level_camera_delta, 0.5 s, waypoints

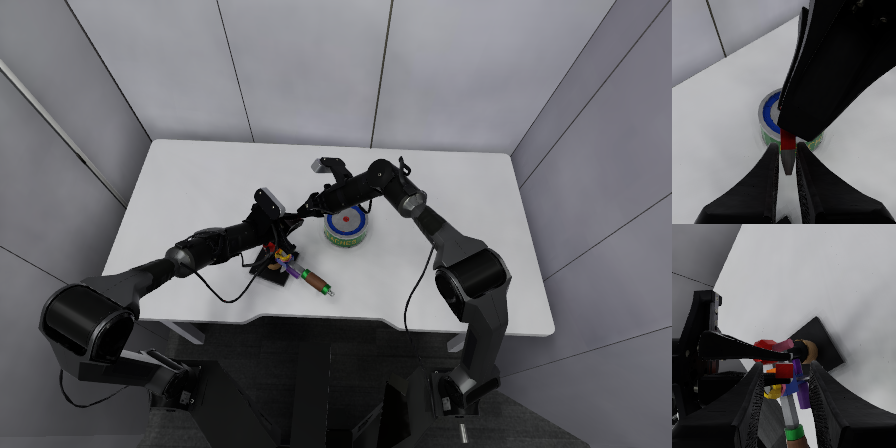R -50 721 444, -74 68 4, 60 62 51, 28. L -78 746 432, 66 51 55, 63 2 -78, 9. Camera 936, 2 87 49, 100 -2 0

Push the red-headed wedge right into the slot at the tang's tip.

R497501502503501500499 L500500500500500500491
